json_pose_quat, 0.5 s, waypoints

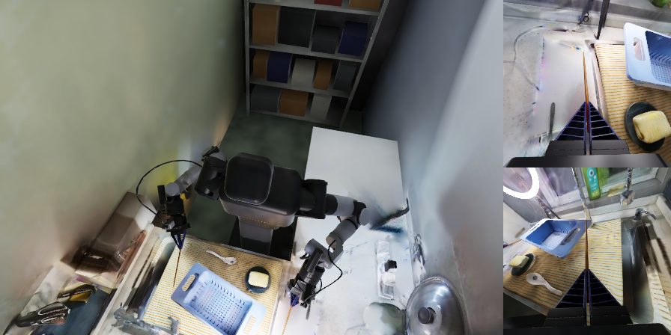R 198 -344 133, 81 38 -45, 27 -92 -29, 6. L 305 228 106, 65 -24 -73, -14 -97 19, 7. Camera 563 111 1373, -59 -15 -79, -25 97 0
{"right": {"position": [0.198, -0.344, 0.133], "rotation": [0.197, -0.849, -0.047, -0.488], "gripper": 0.006}, "left": {"position": [0.305, 0.228, 0.106], "rotation": [0.116, 0.928, -0.033, 0.352], "gripper": 0.007}}

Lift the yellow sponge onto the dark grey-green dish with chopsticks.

{"right": {"position": [0.199, -0.361, 0.081], "rotation": [0.041, -0.868, 0.003, -0.495], "gripper": 0.000}, "left": {"position": [0.301, 0.232, 0.049], "rotation": [0.043, 0.884, -0.041, 0.463], "gripper": 0.000}}
